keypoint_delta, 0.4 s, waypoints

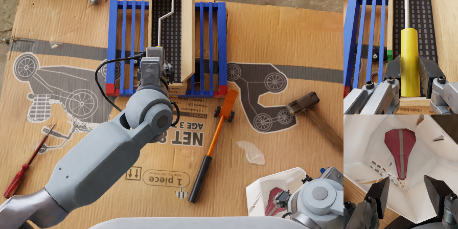R 283 1069 24, 1 100 -1, 73 -2 -69, 46. L -35 1040 413, 3 74 68, 100 -3 -1, 20. Camera 1219, 0 97 25, 100 0 0

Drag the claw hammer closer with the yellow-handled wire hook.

R471458518516498509504500523 L457485508488498502528499500
